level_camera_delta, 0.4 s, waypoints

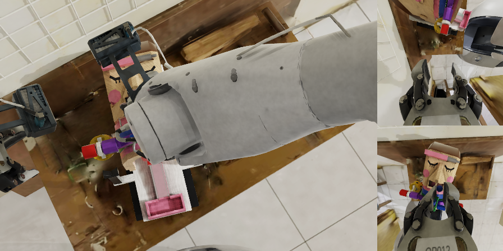R -72 780 263, -23 87 44, 88 0 48, 14. L -252 762 152, 32 93 16, 47 -1 -88, 54. Camera 1114, 0 97 26, 100 0 0

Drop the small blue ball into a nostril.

R499505499501499501486 L500500500500500500501
